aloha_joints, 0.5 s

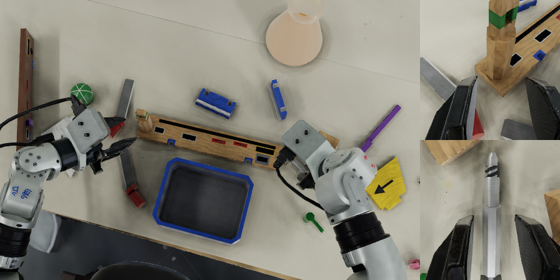R joints -57 -52 46 10 11 63 61, 315 -170 13, 15 22 -96, 83 -56 0, 29. L joints -10 39 5 -16 -18 37 -43, 309 148 51, 59 -63 -50, -73 -69 1, 34. Camera 102 -44 918, 25 6 -97, 22 -98 0
[-0.181, 0.677, 0.089, -0.277, -0.307, 0.641, -0.753, 0.41, -0.997, -0.902, 0.796, 0.173, 0.185, 1.101, 1.064, 0.35]

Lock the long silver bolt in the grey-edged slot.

[-0.181, 0.677, 0.089, -0.277, -0.307, 0.641, -0.753, 0.42, -0.998, -0.888, 0.804, 0.180, 0.176, 1.099, 1.056, 0.00]
